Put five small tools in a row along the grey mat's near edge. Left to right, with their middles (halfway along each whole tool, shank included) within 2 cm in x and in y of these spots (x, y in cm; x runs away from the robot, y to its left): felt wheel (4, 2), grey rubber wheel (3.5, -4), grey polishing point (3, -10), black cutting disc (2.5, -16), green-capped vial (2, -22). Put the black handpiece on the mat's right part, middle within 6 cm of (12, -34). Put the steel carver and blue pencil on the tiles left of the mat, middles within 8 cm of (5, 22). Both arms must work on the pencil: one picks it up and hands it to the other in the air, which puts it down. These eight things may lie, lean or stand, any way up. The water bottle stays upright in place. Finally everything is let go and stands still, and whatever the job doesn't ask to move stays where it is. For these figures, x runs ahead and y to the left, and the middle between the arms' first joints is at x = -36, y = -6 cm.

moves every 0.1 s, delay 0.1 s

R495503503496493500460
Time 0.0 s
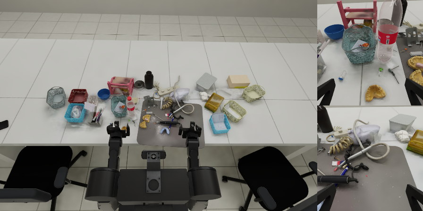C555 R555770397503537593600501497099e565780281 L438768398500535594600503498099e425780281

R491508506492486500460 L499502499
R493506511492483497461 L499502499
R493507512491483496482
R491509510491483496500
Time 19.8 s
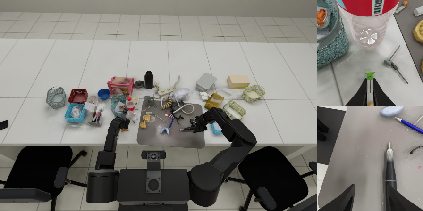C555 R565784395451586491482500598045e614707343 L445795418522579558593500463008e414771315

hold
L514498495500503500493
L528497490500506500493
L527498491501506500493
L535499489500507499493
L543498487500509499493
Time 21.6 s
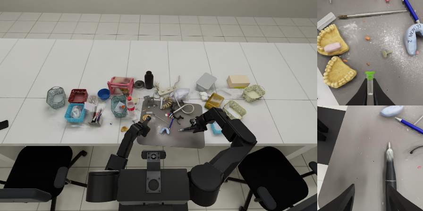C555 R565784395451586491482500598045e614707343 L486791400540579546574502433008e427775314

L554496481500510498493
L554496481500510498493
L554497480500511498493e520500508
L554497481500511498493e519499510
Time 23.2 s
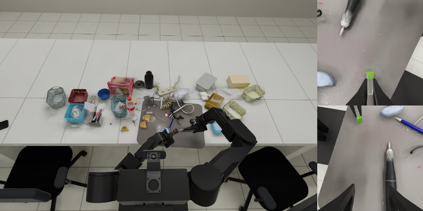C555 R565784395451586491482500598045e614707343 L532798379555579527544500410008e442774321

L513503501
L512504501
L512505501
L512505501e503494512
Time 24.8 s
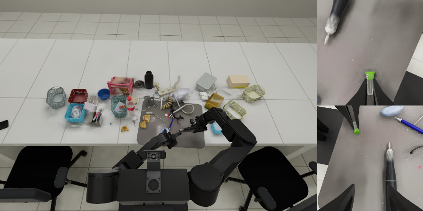C555 R565784395451586491482500598045e614707343 L536802380555579526542500409008e443772326

hold
hold
L501499500501500499522
L501499500501500499522
L500500499500500500518
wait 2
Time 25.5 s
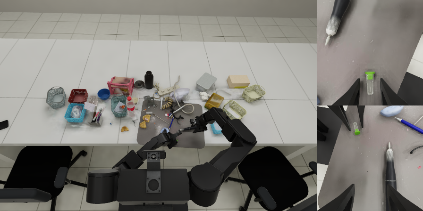C555 R565784395451586491482500598045e614707343 L536801380556578526542500409028e443772326

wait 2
L498489502
L497478505500499500500
L492470519502495498491
L487468533503492496491
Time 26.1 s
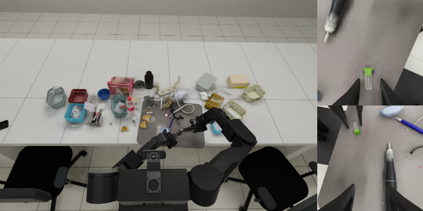C555 R565784395451586491482500598045e614707343 L535799380554580525543500409027e443772326

L486475533502492497495
L485484533502492498500e492491515
L483491534502491498500e491491515
L476497539502490500500
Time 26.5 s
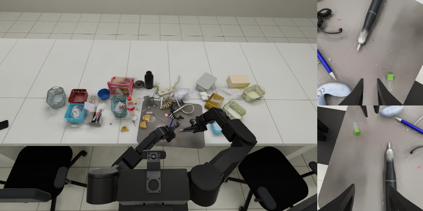C555 R565784395451586491482500598045e614707343 L532790390555577533551500414019e442770330

L469506539500489501500
L466507540499487501500
L467505541500488501500
L469502541501488500500
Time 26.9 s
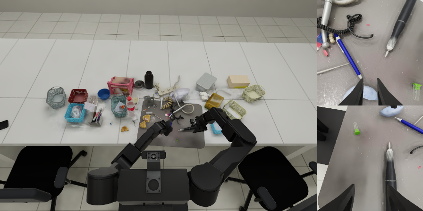C555 R565784395451586491482500598045e614707343 L526789404552575541562500422019e441767335

L467503541500488501500
L468504540500488501500e490488515
L468503541501488501500
L467503540501489502500
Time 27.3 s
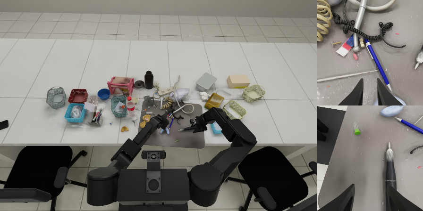C555 R565784395451586491482500598045e614707343 L519788416548574548572499430019e440764339

L468505537500489501500
L467503538500488500500
L468501539500488500500
L471500538500489500500
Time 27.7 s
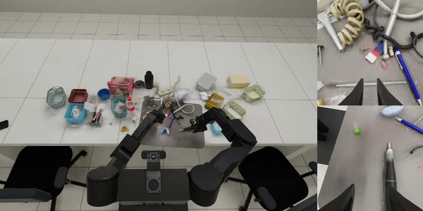C555 R565784395451586491482500598045e614707343 L511789429541573555580500440019e440760344

L475502536500489500500
L479504531500491500500
L485505524499493500500
L491503519499494499500
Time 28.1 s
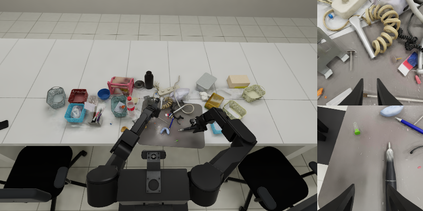C555 R565784395451586491482500598045e614707343 L501790442534572561587501450019e439755349

L499500512500496499500
L504502508e505491509
L505504508500499498500e504490509
L502505508
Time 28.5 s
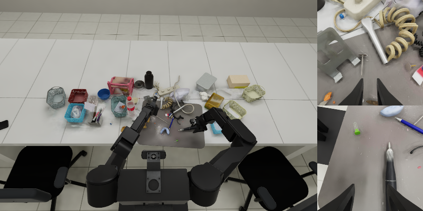C555 R565784395451586491482500598045e614707343 L499791447532571563589500455019e440752352

L498506507499498501500
L501506505
L505505505
L508503505500500499500
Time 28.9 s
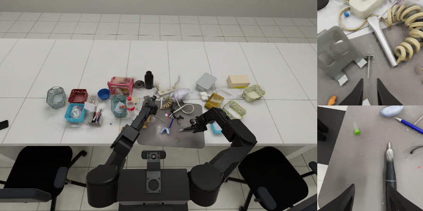C555 R565784395451586491482500598045e614707343 L496793449529572563590502457019e440750354

L508501504
L508500501
L508499500
L509497500
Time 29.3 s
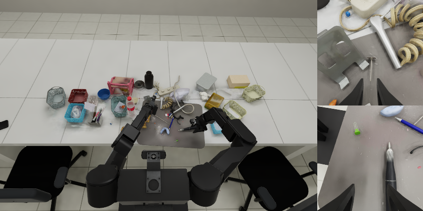C555 R565784395451586491482500598045e614707343 L496795450528572564591502458019e441749355

L509497500
L509497500
L507497500
L504499500
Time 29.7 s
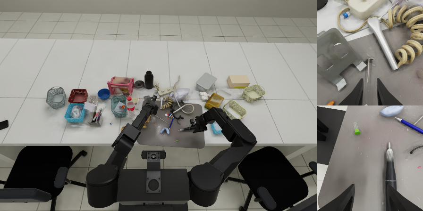C555 R565784395451586491482500598045e614707343 L498794450529572563590501457019e442748355

hold
hold
hold
hold
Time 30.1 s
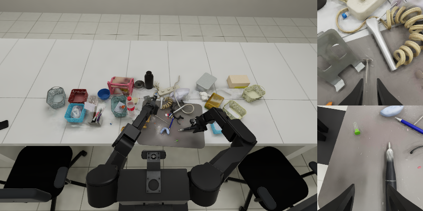C555 R565784395451586491482500598045e614707343 L498794450529572563590501457019e442748355

hold
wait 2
L500506503
L500511505
L500515504
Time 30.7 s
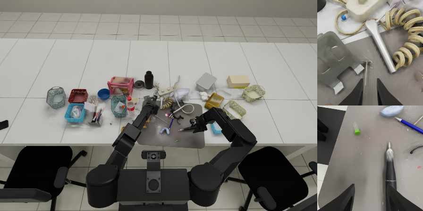C555 R565784395451586491482500598045e614707343 L499795452530571564590501457019e443747356

L499515502
L498510500
L498508500
L499507501
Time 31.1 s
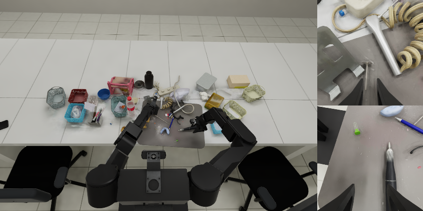C555 R565784395451586491482500598045e614707343 L499799453530571564590501457019e446745357

L500509502
L500510501
L500509501
L499507499
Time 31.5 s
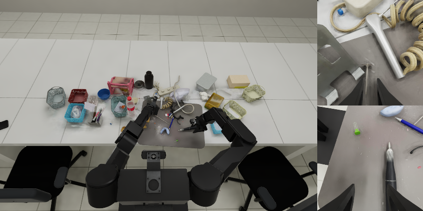C555 R565784395451586491482500598045e614707343 L499801454530571564590500457019e448743359

L498504499
L499502499e498497502
L499502499
L495503500500501503500
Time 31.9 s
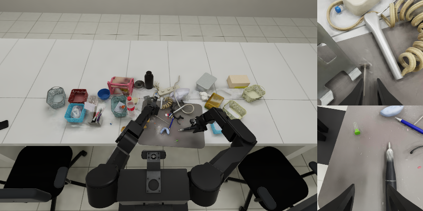C555 R565784395451586491482500598045e614707343 L501801453531571563590498457019e448742359

L493502501
L493502501
L494502501
L494502501
L496501500
L498501500
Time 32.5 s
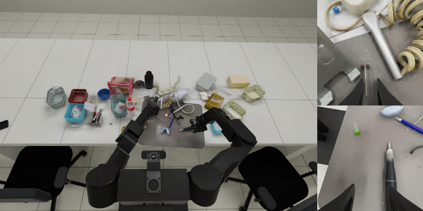C555 R565784395451586491482500598045e614707343 L501802453531571563590500456019e448742360

L498501500
L498501500
L498501500
L498501500
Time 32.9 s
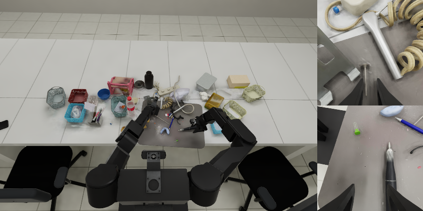C555 R565784395451586491482500598045e614707343 L501802453531572563590500456019e448742360

L498501500500500500495
L498501500500500500495
L497501500500500500494
L497501500500500500495
L497501500500499500495
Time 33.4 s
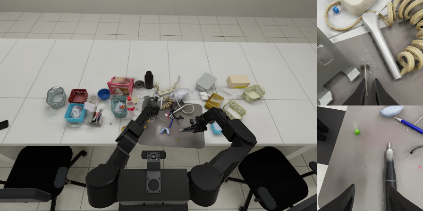C555 R565784395451586491482500598045e614707343 L501802453531572563590500456012e448742360

L497501500500499500495
L499501500500500500495
L500500499500500500495
hold
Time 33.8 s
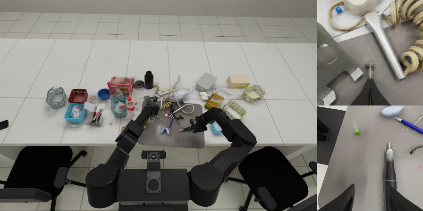C555 R565784395451586491482500598045e614707343 L500802454530571563590500457001e448742360

hold
hold
L499494498500500500507
L499488495
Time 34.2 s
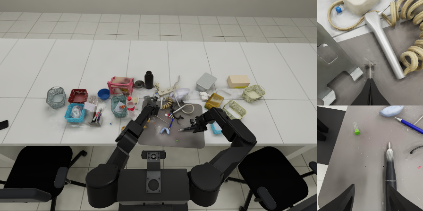C555 R565784395451586491482500598045e614707343 L499801453529573562590500457001e447743359

L499481492
L501479489
L505483493502502498500
L506489498503502498500
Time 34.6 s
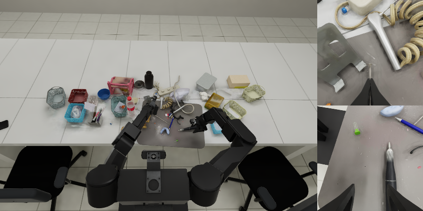C555 R565784395451586491482500598045e614707343 L498795451529572563590501457001e442746357

L503497499
hold
hold
L501501498
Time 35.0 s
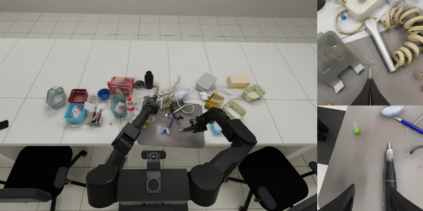C555 R565784395451586491482500598045e614707343 L499794451530572563590501457001e442747356

L500501499
hold
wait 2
L503494488
L507489477
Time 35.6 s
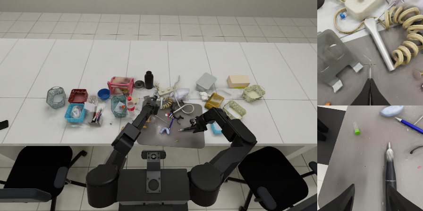C555 R565784395451586491482500598045e614707343 L499794450530572563590500457001e441748355

L513484469501503499500
L517480467502504499500
L516477471503503499500
L517480469502504499500
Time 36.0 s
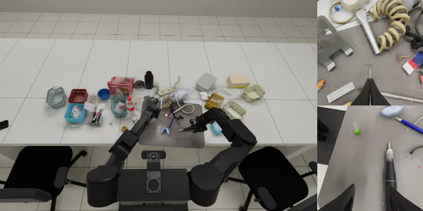C555 R565784395451586491482500598045e614707343 L501789437530572562590500456001e437756347

L516483466502504499500
L515484464502503499500
L511490476
L513491476501503500500
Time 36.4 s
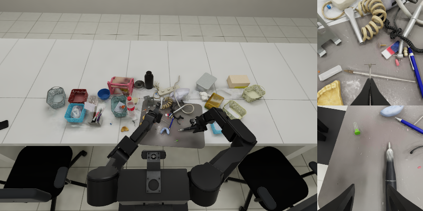C555 R565784395451586491482500598045e614707343 L505785426532572562589499454001e435761341

L511492472501502501500
L516493462501504499500
L513497473500504499500
L511499476
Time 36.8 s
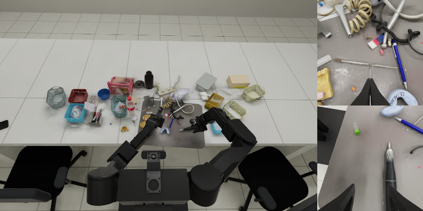C555 R565784395451586491482500598045e614707343 L509783415534572561588499452001e435765336

L509500473501502501500
L515504460500504500500
L512504472
L511504475
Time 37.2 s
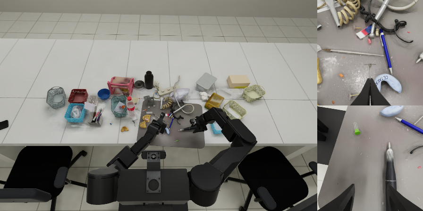C555 R565784395451586491482500598045e614707343 L512784405535571561587500450001e435769330

L510506473501502500500
L515512461499504500500
L511510473
L509510478
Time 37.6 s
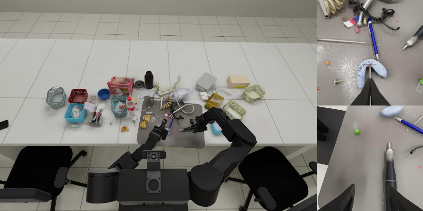C555 R565784395451586491482500598045e614707343 L515788393536572560586500448001e435773323

L509511477
L513518468499503500500
L511513477499503500500
L507509489
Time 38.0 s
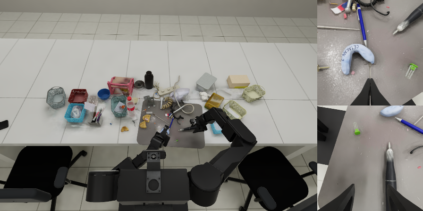C555 R565784395451586491482500598045e614707343 L517793384536572559585500448001e436776317

L505509494
L505516489
L505517488498502501500
L503515492
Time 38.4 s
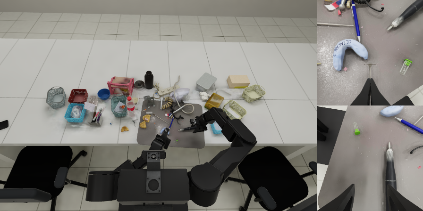C555 R565784395451586491482500598045e614707343 L519794383538570561585499448001e436776314

L502514496
L501516496
L501517496
L501517495
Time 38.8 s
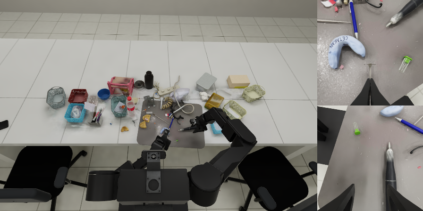C555 R565784395451586491482500598045e614707343 L519797382538570561585500447001e436777313

L501517495
L501514496
L501511497
L501508497
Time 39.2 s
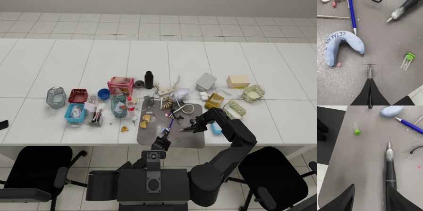C555 R565784395451586491482500598045e614707343 L519799381538570561585500447001e436777312

L501508497
L501508497
L500506498
L500503499
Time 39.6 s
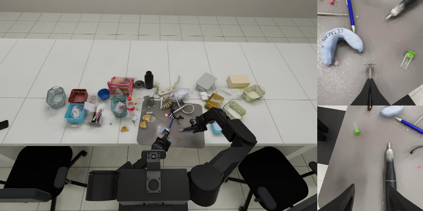C555 R565784395451586491482500598045e614707343 L519801381537571560585500447001e436777312

hold
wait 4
L500500501500500500525
L500500501500500500525
L500500501500500500516
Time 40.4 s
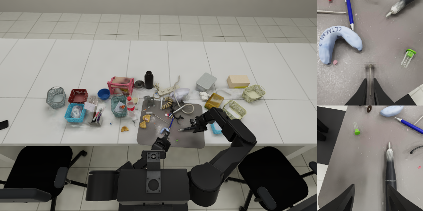C555 R565784395451586491482500598045e614707343 L519801381537571559585500447016e436777312

hold
hold
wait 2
L497487503500499500500
L495475505500498500500
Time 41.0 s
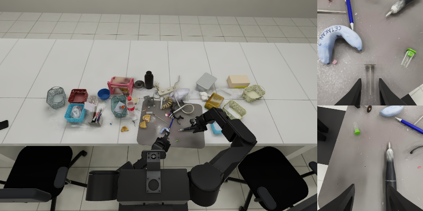C555 R565784395451586491482500598045e614707343 L519801380537572559585500447024e436777312

L484471512501494500500
L475467523503491499500
L472470526503491499500
L470476526503490499500
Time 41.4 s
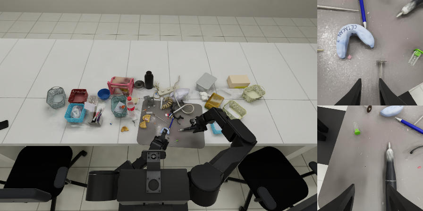C555 R565784395451586491482500598045e614707343 L511796383530575558589500454024e434777313

L469482525502489499500
L465485527502488500500
L476485521503492500500
L476486521502492500500
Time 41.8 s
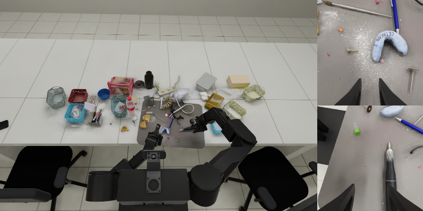C555 R565784395451586491482500598045e614707343 L501794390522576561594500466024e431776315

L472487521501490499500
L463486528501487500500
L474488521502491500500
L476489520502492500500
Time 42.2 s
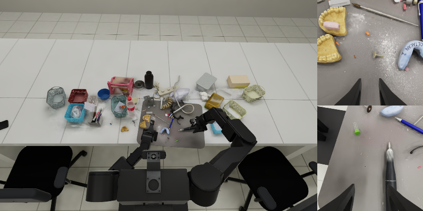C555 R565784395451586491482500598045e614707343 L491792396515577562597499478024e429775316

L470493520500490500500
L461493526499487501500
L472492521500491501500
L475492520501492500500
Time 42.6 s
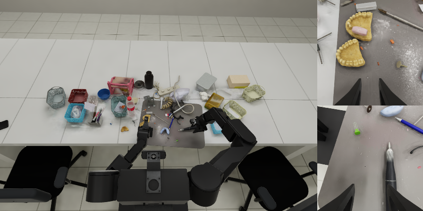C555 R565784395451586491482500598045e614707343 L482792401508578562599500488024e427774318

L470493520500490500500
L461493525499487500500
L473492520500491500500
L477494518500492500500
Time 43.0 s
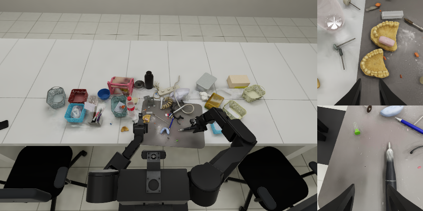C555 R565784395451586491482500598045e614707343 L470791408499579561600500501024e425772320

L477497516500492500500
L473496519500491499500
L476494517500492499500
L483494513500495500500
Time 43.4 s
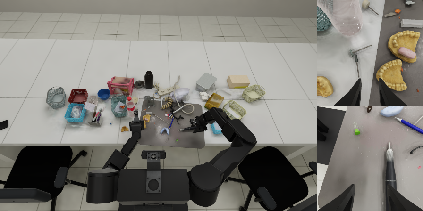C555 R565784395451586491482500598045e614707343 L464792411495580559600500509024e425771322

L489497511501497500500
L491501510501497500500
L490502510501496500500
L492500510500497499500
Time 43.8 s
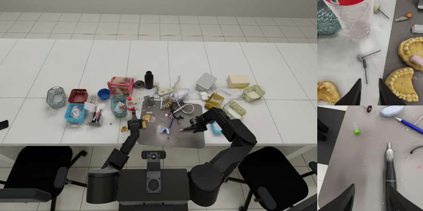C555 R565784395451586491482500598045e614707343 L460793414492581558599501513024e424770323

L494498510
L494497511502497499500
L494498509501497500500
L496498508
